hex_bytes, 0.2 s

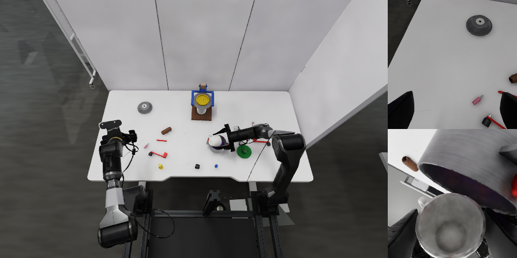R 130 950 442, -88 47 0, 24 44 -86, 63. L -316 796 394, -17 74 65, 97 1 24, 84. Camera 1043, 1 88 47, 100 -1 0

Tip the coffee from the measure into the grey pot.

7EA7F57EF7FF80A7F6C5C80080080080080080026C
